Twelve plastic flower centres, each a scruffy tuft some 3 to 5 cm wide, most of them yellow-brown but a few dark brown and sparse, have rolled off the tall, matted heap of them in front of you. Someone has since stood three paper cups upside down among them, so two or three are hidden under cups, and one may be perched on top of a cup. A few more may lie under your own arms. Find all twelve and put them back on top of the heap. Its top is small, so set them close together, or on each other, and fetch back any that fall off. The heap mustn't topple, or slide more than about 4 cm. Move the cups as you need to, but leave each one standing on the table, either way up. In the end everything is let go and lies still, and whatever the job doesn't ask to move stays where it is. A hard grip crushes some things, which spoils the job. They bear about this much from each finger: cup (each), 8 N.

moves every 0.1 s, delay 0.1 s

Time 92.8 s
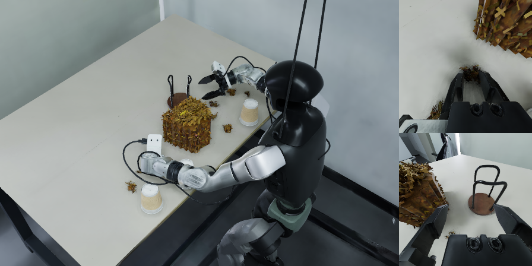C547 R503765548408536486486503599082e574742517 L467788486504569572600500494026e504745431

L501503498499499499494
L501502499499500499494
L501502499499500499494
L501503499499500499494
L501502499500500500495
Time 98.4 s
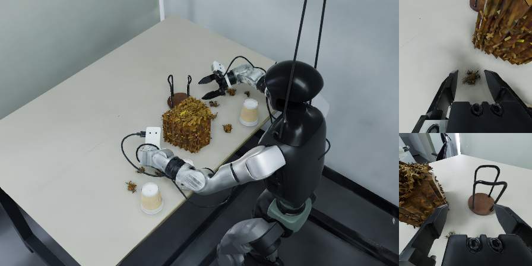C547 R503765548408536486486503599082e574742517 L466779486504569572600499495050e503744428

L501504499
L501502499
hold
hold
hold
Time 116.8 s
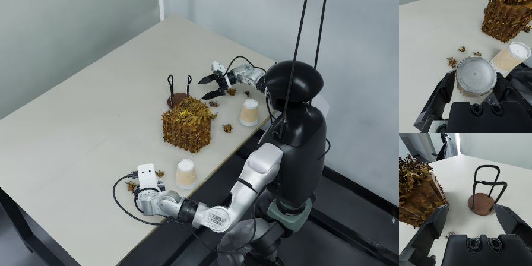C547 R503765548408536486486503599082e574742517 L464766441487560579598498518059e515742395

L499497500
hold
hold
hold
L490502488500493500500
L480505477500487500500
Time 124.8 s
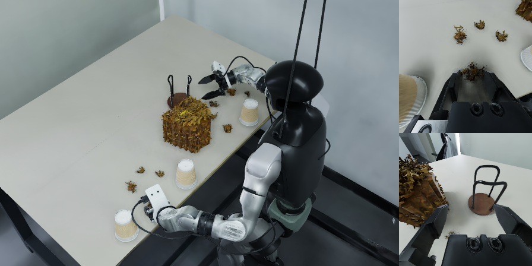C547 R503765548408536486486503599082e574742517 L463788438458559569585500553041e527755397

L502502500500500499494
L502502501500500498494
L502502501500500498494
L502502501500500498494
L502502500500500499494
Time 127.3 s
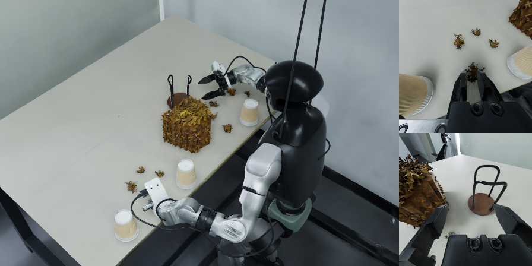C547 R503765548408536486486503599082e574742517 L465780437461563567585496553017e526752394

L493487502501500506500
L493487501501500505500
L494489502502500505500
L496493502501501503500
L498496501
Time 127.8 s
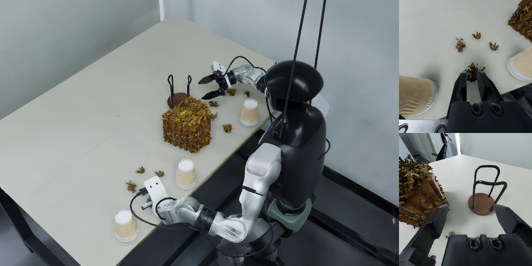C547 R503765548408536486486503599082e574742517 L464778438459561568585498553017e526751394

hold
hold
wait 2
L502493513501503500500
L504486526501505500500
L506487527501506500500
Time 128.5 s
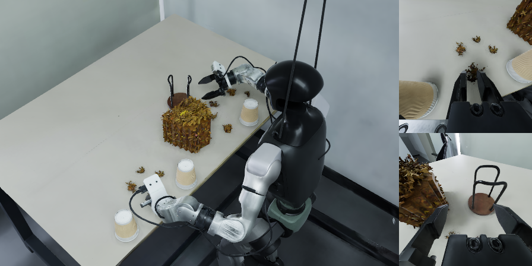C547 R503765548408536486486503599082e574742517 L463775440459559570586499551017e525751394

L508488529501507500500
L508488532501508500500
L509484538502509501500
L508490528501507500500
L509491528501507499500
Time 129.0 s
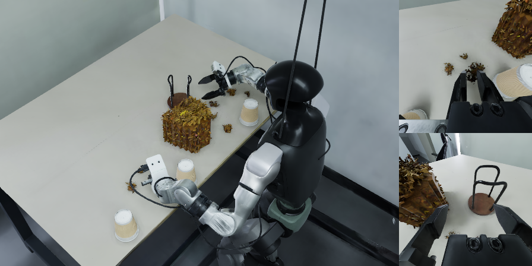C547 R503765548408536486486503599082e574742517 L466768454466556576591499542017e519751399

L509489532501508499500
L510485538501509500500
L509491528500507500500
L510491527499507499500
L511488530500507499500
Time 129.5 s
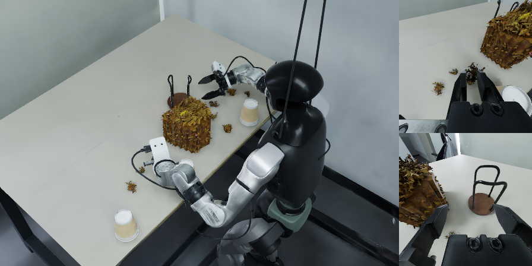C547 R503765548408536486486503599082e574742517 L468762467474553580595499532017e513750405

L513483536500508500500
L511490527500506499500
L515484534499508499500
L518476543499509499500
L523469552498511499500
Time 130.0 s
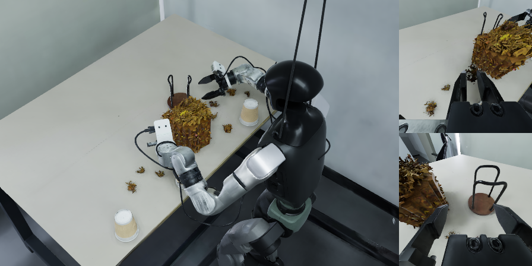C547 R503765548408536486486503599082e574742517 L473753481482551584598500521017e507746415

L526473552497510497500
L525484546496508497500
L524493540495507498500
L520498533496506499500
L513498523497504500500
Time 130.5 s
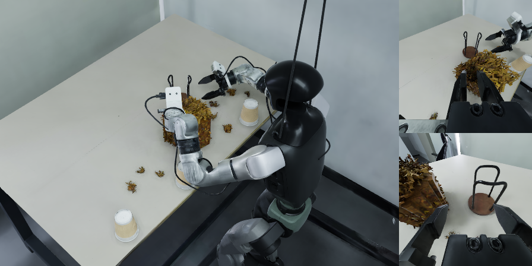C547 R503765548408536486486503599082e574742517 L483741502495552585600498507017e501739432

L509506517498502501500
L508511514499502502500
L510512514500503502500
L507510512500502502500
L506508510e501500502
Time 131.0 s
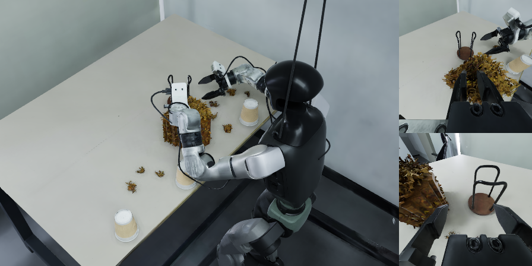C547 R503765548408536486486503599082e574742517 L488745509499554584600497503017e502739437

L505507508e500500501
L507507506
L506506506
L505506505
L505504505
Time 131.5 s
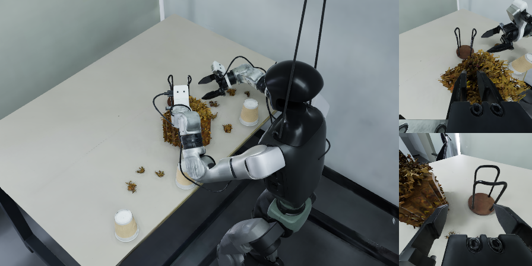C547 R503765548408536486486503599082e574742517 L488749510498554584600498503017e503741437

L504503505500502501514
L504501504500502501511
L504500504500502501506
L502500503
L502500502
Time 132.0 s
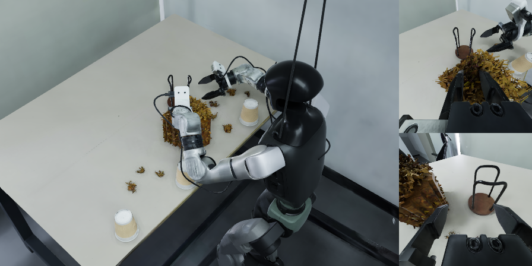C547 R503765548408536486486503599082e574742517 L489750511499553585600498502028e503742437

L502500502
L502500502
hold
hold
hold
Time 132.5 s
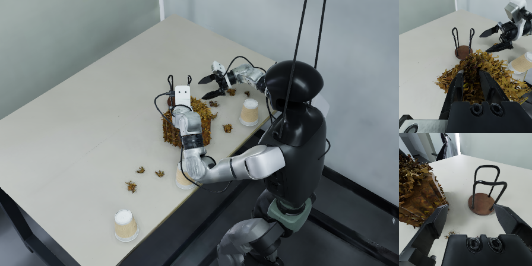C547 R503765548408536486486503599082e574742517 L490750511499554584600499501028e503741437

hold
L500491500
L500482500
L490475491500498500500
L479474482500495499500
L470485474500493499508
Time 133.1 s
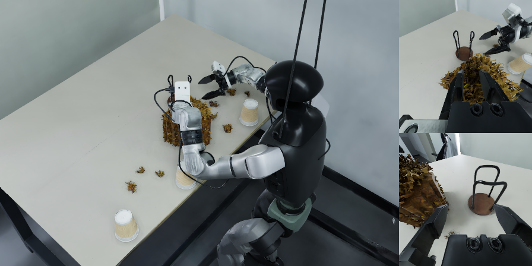C547 R503765548408536486486503599082e574742517 L488745510498555583600500503028e502738438

L471496473501494499508
L471502473502495500505
L472506474502495500509
L471508474502495500508
L471509474502495501505
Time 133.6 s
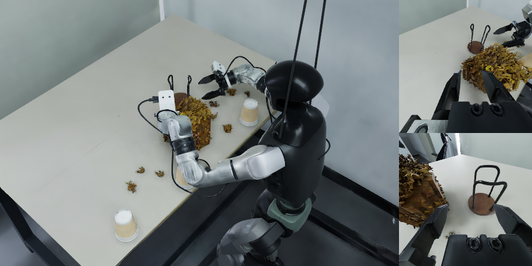C547 R503765548408536486486503599082e574742517 L476747498491557582599498512040e500736428

L470511474501494502509
L472513474501494502509
L472514474501493501505
L473516474500493501500
L474519475500493501500
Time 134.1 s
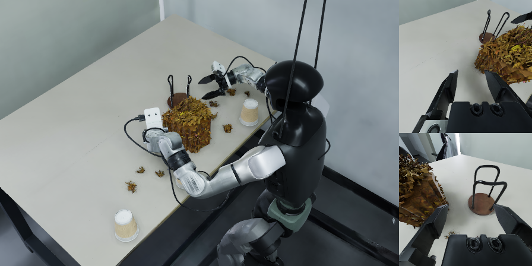C547 R503765548408536486486503599082e574742517 L465755486485559580598498520050e501738420

L476521475499493502500
L478524476499492502500
L479525478499492502500
L481525480500493502500
L486516487500495502500
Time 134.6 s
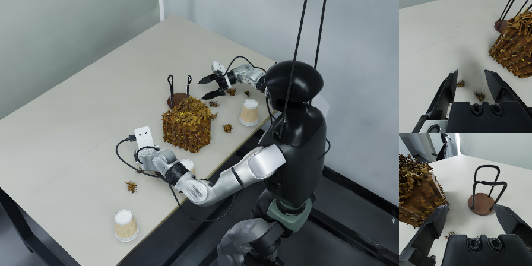C547 R503765548408536486486503599082e574742517 L457768477478562575595498530050e503742417

L490514490500496502500
L493513493501497501500
L494515493
L493511494501498502500
L494508495
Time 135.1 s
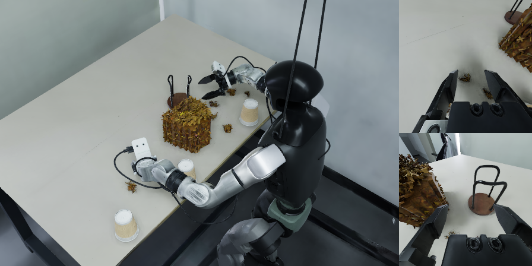C547 R503765548408536486486503599082e574742517 L454776473474562574594498534050e504744417

L495507496500498502500
L496507496
L497507496
L497507495
L497506496500499501500
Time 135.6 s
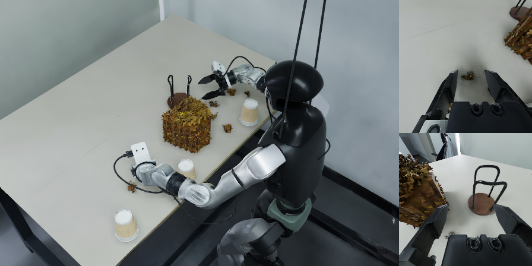C547 R503765548408536486486503599082e574742517 L453780472473562573593498536050e505746417

L497503497
L498501498
L498499498
L499498499
L499498499
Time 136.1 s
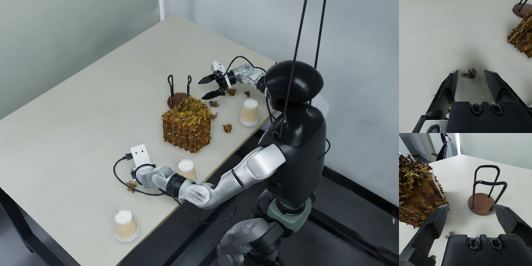C547 R503765548408536486486503599082e574742517 L452781471472563573593498537050e505746417

L499498499
L499498499
hold
hold
hold
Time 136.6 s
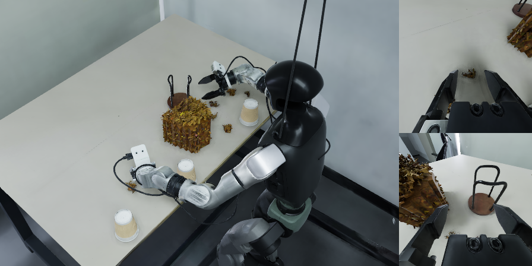C547 R503765548408536486486503599082e574742517 L452781471472562573593499536050e505746417

hold
L499510502500500500495
L499521504500500500495
L499526503499499499494
L500522503
L500512502499500500494
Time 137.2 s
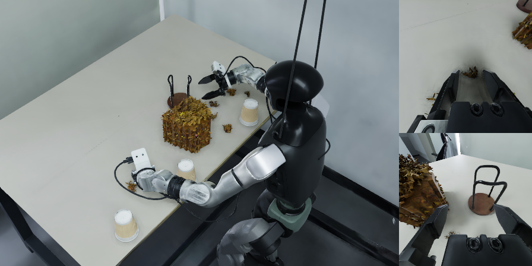C547 R503765548408536486486503599082e574742517 L452787472471562573593499537044e506747420

L501506502500501500494
L502504501499501500494
L503504501499501499494
L503504501499501499494
L504504502499501499494
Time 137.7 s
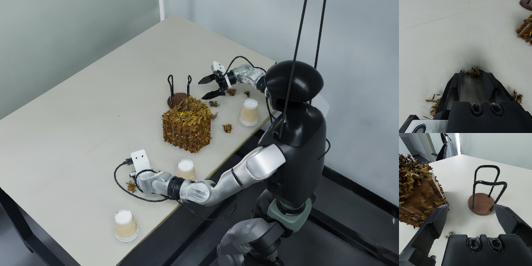C547 R503765548408536486486503599082e574742517 L451788472470561573593500538035e505748421

L503504501499501499494
L503504501499501498494
L503504500499500498494
L502504499499500499494
L502503500499500499494
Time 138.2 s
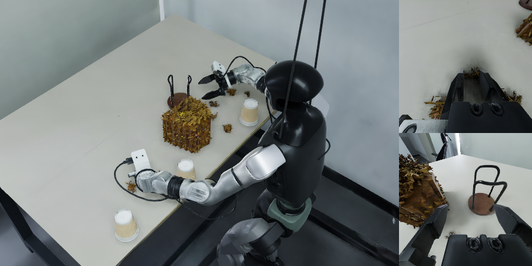C547 R503765548408536486486503599082e574742517 L451788473471561573593500537025e505747421

L502503499500500499494
L502503499500500499494
L501503499500500499495
L501503499499500499495
L501499499499500499507
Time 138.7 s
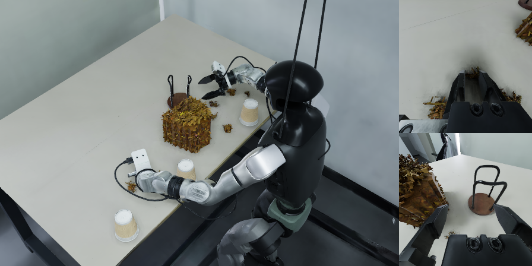C547 R503765548408536486486503599082e574742517 L451788473471561574593500537022e505748421

L501495499
L501487499
L499479499
L497469500
L494459503503499503500
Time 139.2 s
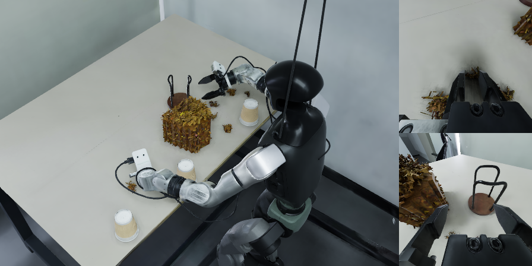C547 R503765548408536486486503599082e574742517 L453787471474565571593498537022e505747420

L493465504504499504500
L493475504504499504500
L493481505504500505500
L492483503504500505500
L491483503504500505500
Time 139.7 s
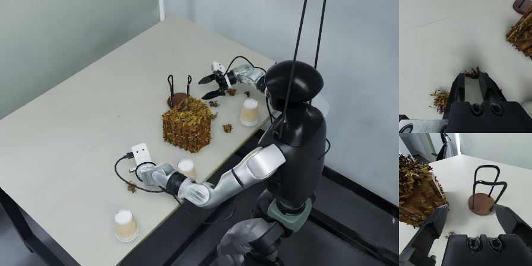C547 R503765548408536486486503599082e574742517 L454782472475566571593497537022e505746418

L491483503504500505500
L493487502503499504500
L496492501
L498495501
hold
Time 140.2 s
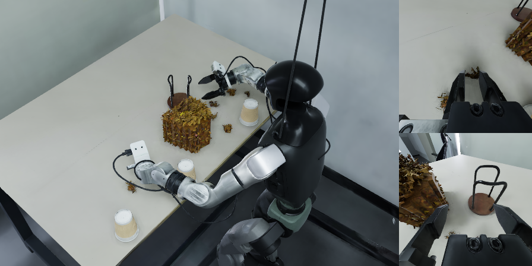C547 R503765548408536486486503599082e574742517 L452778472472563573593499537022e504745417

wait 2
L507489508501503500500
L514479515502505500500
L525468525504509501500
L531464530505510501500
L535460533505511501500
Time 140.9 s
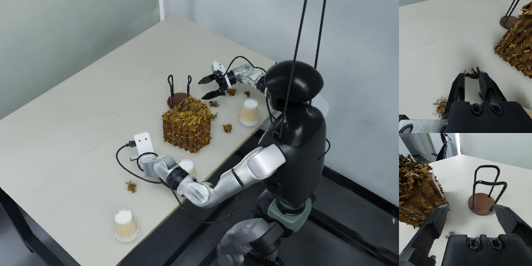C547 R503765548408536486486503599082e574742517 L457770478476560577595499530022e504744417

L535459532505511501500
L536459528503511500500
L536459526502510499500
L537460524501510499500
L538462523499509498500
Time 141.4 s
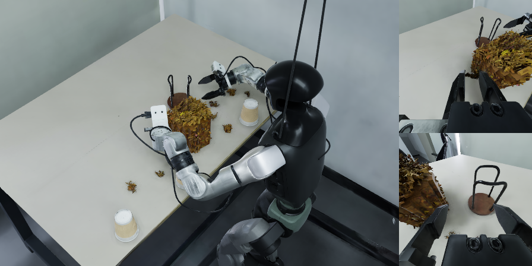C547 R503765548408536486486503599082e574742517 L471750492487553584599501515022e501740422

L538479523498508498500
L535495522497506498500
L528505518497505498500
L519509513498503499500
L512514509499503499500
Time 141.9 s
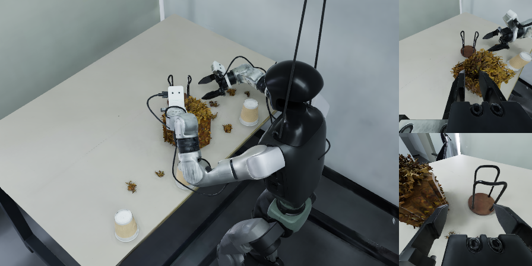C547 R503765548408536486486503599082e574742517 L485741501497554584600500504022e500737430

L509516508
L506514507
L506511506499502500500
L503511504e501502498
L503511504
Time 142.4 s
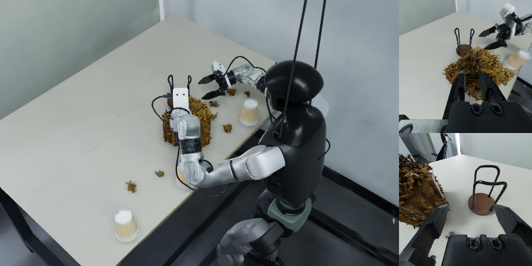C547 R503765548408536486486503599082e574742517 L489746504500554584600499501022e501740432

L503512503
L504512504
L503509503500500499514
L502507502500500500511
L501504501499500500506
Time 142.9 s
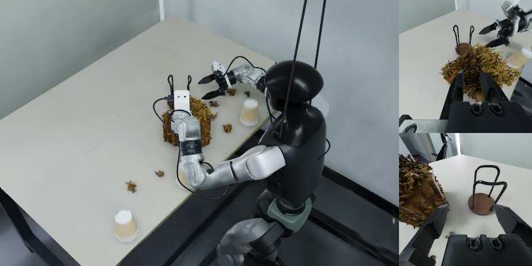C547 R503765548408536486486503599082e574742517 L489749504500554584600499501030e502741431

L501503501
L501503501
L501503501
L500502501
hold
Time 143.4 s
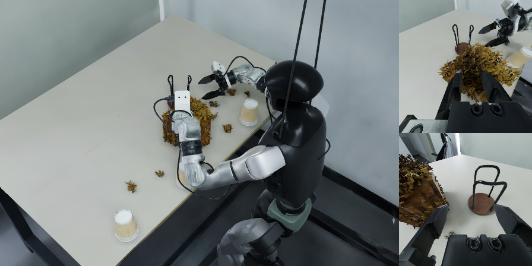C547 R503765548408536486486503599082e574742517 L490750505500554584600499501033e502741431

hold
hold
hold
L500491500
L500482500
L490478491500497500500
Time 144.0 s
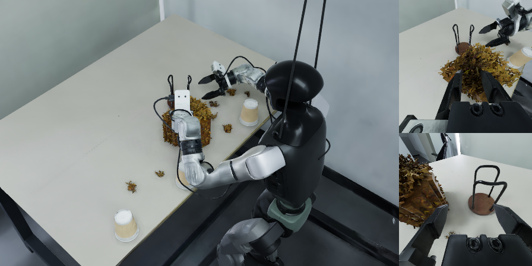C547 R503765548408536486486503599082e574742517 L489748505499555584600500501033e502741431

L480478481500494499500
L479484480500493499500
L479495480501494498506
L477507478501494498506
L471512473501493499500
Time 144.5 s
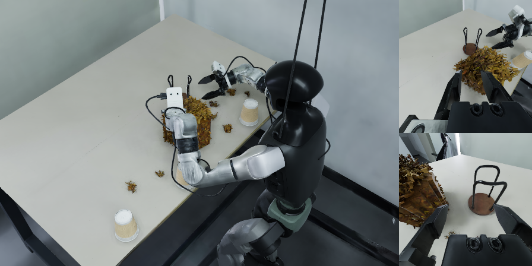C547 R503765548408536486486503599082e574742517 L482743498493556583600500509036e500736428

L479507481502495500500
L479508481502495501507
L477511478502494501507
L471516472501492501500
L478509480501494501500
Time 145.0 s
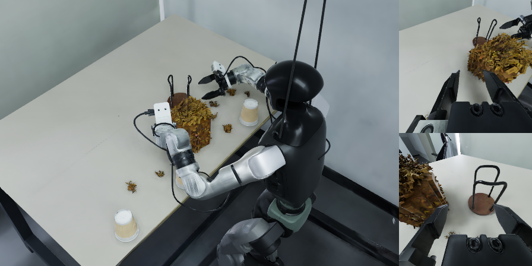C547 R503765548408536486486503599082e574742517 L472750488486556582598498518044e501738419

L479509480501494501507
L477512476501493501506
L472516470500491501500
L478509478500493501500
L479509477500493501500
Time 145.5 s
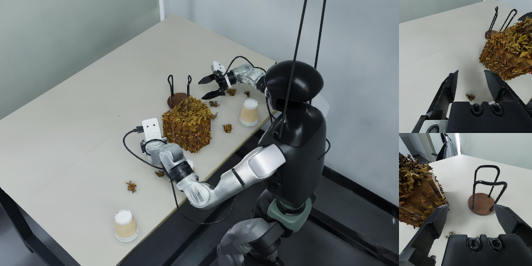C547 R503765548408536486486503599082e574742517 L463757478478557579596498527050e503740413

L478513474500492501500
L474517468499490501500
L480510476500493501500
L481512476499493501500
L480517474499492500500
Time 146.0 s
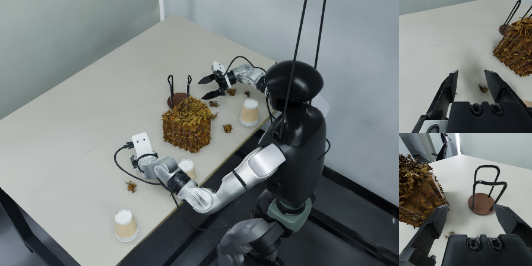C547 R503765548408536486486503599082e574742517 L455763468471558576593498537050e505741410

L478522470498490500500
L483517476499492500500
L488517482499494500500
L492517487500496501500
L493518488500497501500
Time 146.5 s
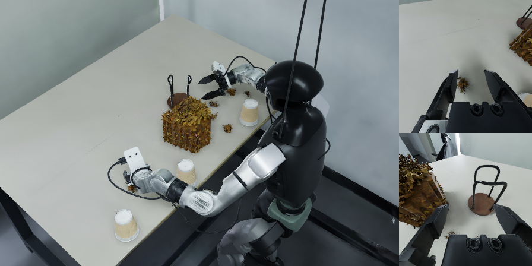C547 R503765548408536486486503599082e574742517 L448772460463560571588498547050e506743409

L494515489499497501500
L495511491
L497510492
L498510493499499500500
L498510493
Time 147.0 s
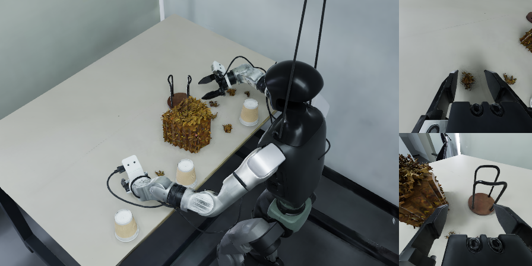C547 R503765548408536486486503599082e574742517 L446777457460560570587499550050e507745410

L498509494499499500500
L498508494500498500500
L499505496
L499502497
L499501497
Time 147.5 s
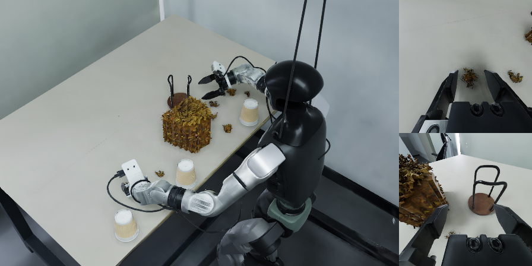C547 R503765548408536486486503599082e574742517 L446781456460560569586498551050e507745411

L499501497
L500500497
L500499497
L500499498
L499498499
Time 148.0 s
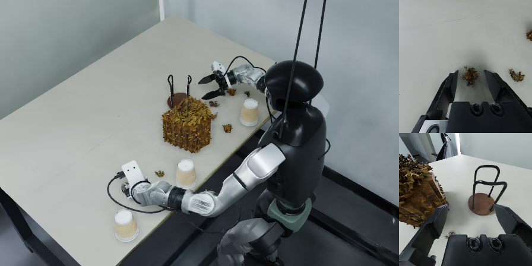C547 R503765548408536486486503599082e574742517 L446781455460560569586499551050e507746410

hold
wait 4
L500511501500500500495
L500522502500500500495
L500526501499500500494
L501523501
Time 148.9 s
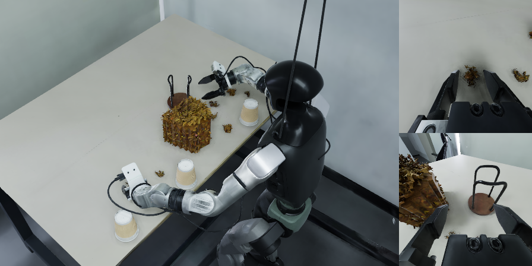C547 R503765548408536486486503599082e574742517 L445784455459559569585498552045e507747412

L501514501498501500494
L502508501499501499494
L502505501499502499494
L503504502499502499494
L503505502498501499494
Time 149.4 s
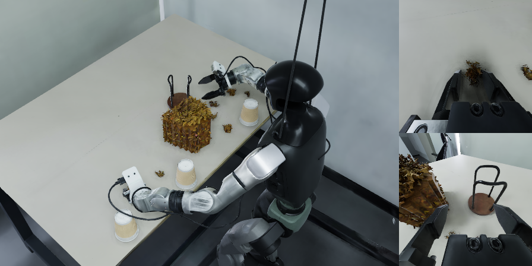C547 R503765548408536486486503599082e574742517 L445788455458559569585499552036e507747414

L503504503498501499494
L503504502499501499494
L502504500499501499494
L502504500499500499494
L502504500499500499494
